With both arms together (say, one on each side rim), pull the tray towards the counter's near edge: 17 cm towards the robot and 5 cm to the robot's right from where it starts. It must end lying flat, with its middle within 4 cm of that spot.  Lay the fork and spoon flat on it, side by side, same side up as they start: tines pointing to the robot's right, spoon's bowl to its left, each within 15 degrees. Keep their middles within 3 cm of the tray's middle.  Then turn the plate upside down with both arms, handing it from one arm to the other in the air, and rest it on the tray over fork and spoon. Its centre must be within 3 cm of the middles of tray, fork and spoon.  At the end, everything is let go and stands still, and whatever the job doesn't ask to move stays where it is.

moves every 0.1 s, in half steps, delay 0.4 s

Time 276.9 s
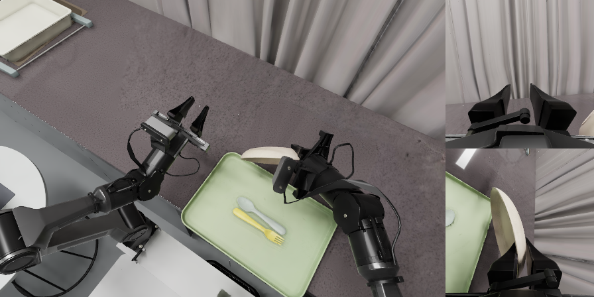C563 R539651328474555579525425561011 L483641355554477581584508446037

R460536450522482483490 L518552505477508515500
R466534455519484482490 L522554505477508515500
R468534459517486482490 L522554505476508514500
R470534462514488486490 L521554506476508514500
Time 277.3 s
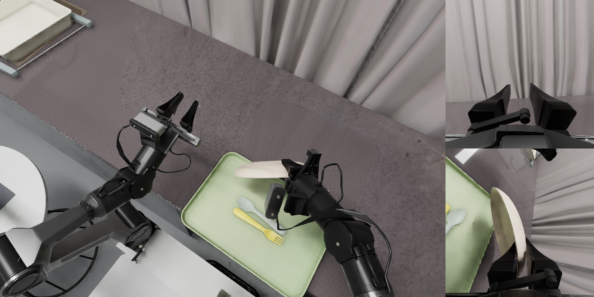C563 R533654320470548582513417554011 L478639357551478583586508449037

R472534465513488484490 L521554506476506514500
R477534472512488485490 L519550504477506513500
R485530484508490487490 L517544503482506512500
R488528489507492488490 L516538502485506510500
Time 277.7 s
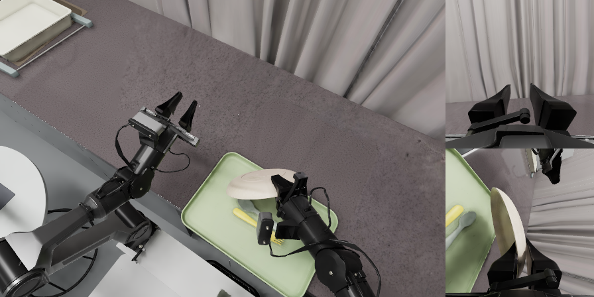C563 R527656311465540585502410543011 L477639357552479583586508449037

R489528491505492489490 L513528501488504508500
R490528492503492491490 L507518500492502506500
R488528493504492492490 L501508502
R488526493504492492490 L500504500
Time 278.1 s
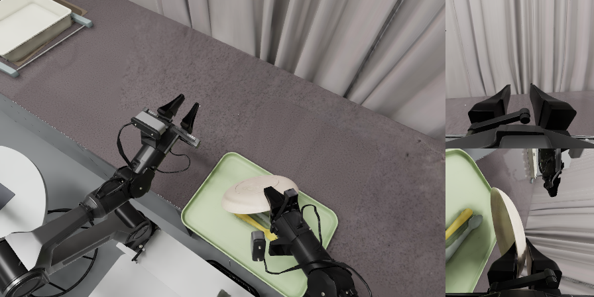C563 R523658305463536586495407537011 L479642357553485583585508447037

R488524493504492492490
R491522497504494492490
R491518501503496493490
R493516504
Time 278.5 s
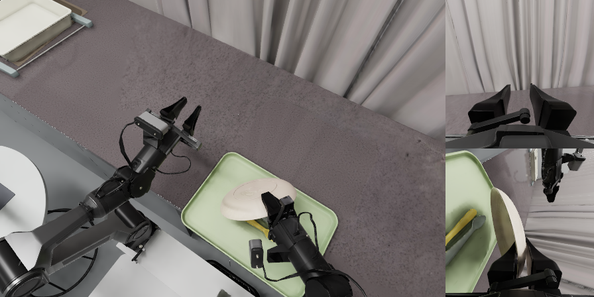C563 R522660303462534586491406534011 L479645357555490583584508446037

R494514506
R496514508
R496516508
R496516508
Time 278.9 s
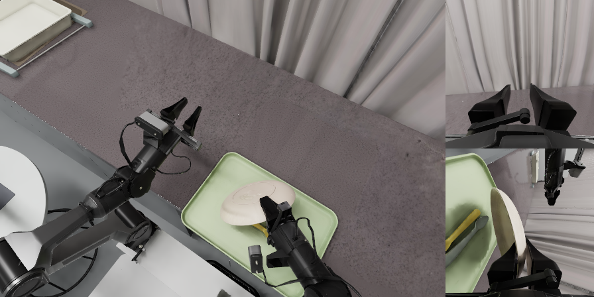C563 R521661301461534586488406532011 L480645357555490583584508446037

R496516508
R497514507
R498508504
R498504501
